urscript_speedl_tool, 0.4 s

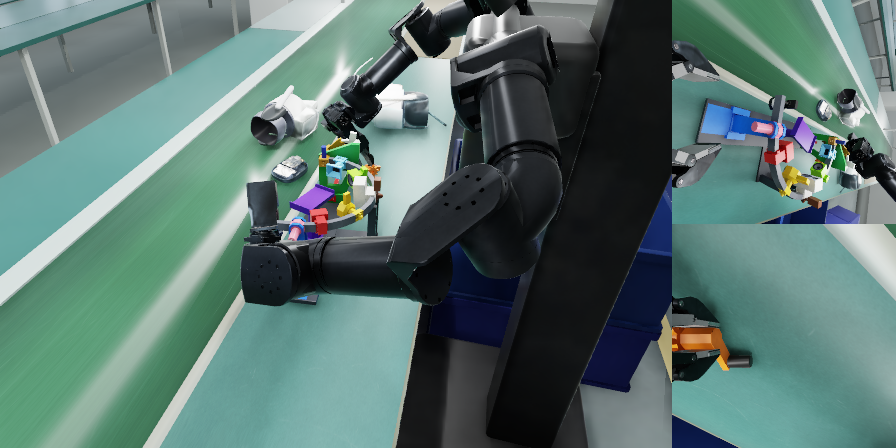R 96 756 1403, 47 87 17, 76 -50 41, 22. L -117 587 744, -4 55 83, 100 -3 8, 64. Camera 788, 0 57 82, 100 0 0

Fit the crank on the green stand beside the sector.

speedl(in_tool([-0.007, 0.029, -0.052, 0.01, 0.00, 0.00]), a=5) # right
rq_move(230) # right
speedl(in_tool([0.000, 0.000, 0.000, 0.00, 0.00, 0.00]), a=5) # left
rq_move(103) # left
